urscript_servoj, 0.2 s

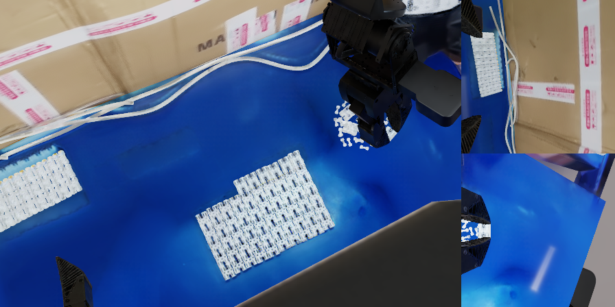R joints -51 -35 83 -64 63 -78 48, 242 -275 32, -38 -17 -91, -40 91 0, 19. L joints 59 7 5 -144 5 26 -5, 271 230 196, 81 -10 -57, -12 -99 0, 95. Camera 154 16 963, 16 -8 -98, -42 -91 0
servoj([-0.8942, -0.6118, 1.4544, -1.1207, 1.0953, -1.3599, 0.8303]) # right
rq_move(204) # right
servoj([1.0277, 0.1254, 0.0930, -2.5202, 0.0878, 0.4463, -0.0795]) # left
rq_move(0) # left

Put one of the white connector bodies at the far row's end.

servoj([-0.8929, -0.6128, 1.4553, -1.1204, 1.0823, -1.3548, 0.8400]) # right
rq_move(217) # right
